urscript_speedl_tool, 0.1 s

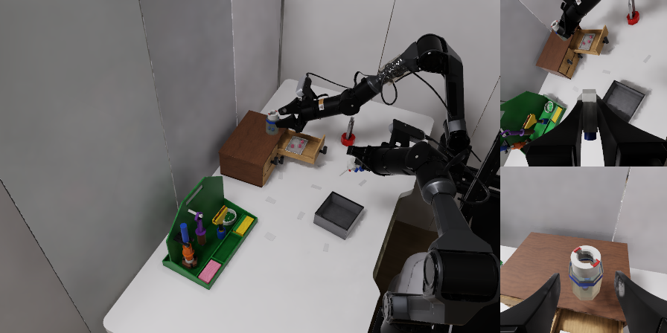R 92 883 1088, -89 42 19, 21 0 98, 59. L 264 742 753, -33 65 68, 90 44 2, 14. Camera 1046, 0 71 70, 100 0 0

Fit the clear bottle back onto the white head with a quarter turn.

speedl(in_tool([0.003, -0.003, 0.037, 0.00, 0.00, 0.00]), a=5) # right
rq_move(101) # right
speedl(in_tool([0.000, 0.000, 0.000, 0.00, 0.00, 0.00]), a=5) # left
rq_move(255) # left
